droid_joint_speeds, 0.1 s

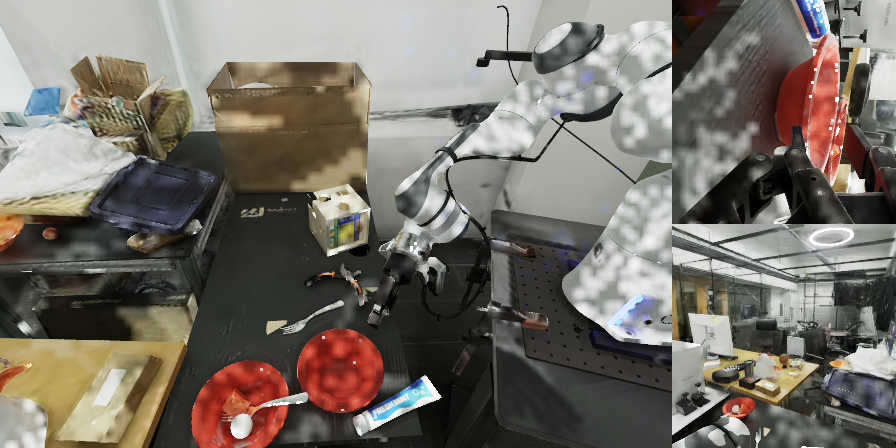R joints -82 83 40 -130 10 156 -54, 402 79 72, 20 90 -38, 9 37 92, 36. Camera 342 545 725, 24 -74 -63, -95 -31 0

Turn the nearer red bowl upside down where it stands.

[0.01, -0.03, 0.00, -0.02, 0.05, 0.01, -0.03, 0.59]
